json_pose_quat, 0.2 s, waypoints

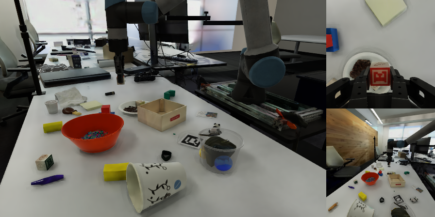R 548 -175 135, 0 0 -100, -32 -95 0, 28. Camera 731 689 358, -37 -84 -39, -92 40 0
{"arm": {"position": [0.548, -0.175, 0.135], "rotation": [0.000, -0.987, 0.161, 0.000], "gripper": 0.028}}

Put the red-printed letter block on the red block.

{"arm": {"position": [0.608, -0.088, 0.135], "rotation": [0.000, -0.988, 0.156, -0.003], "gripper": 0.000}}
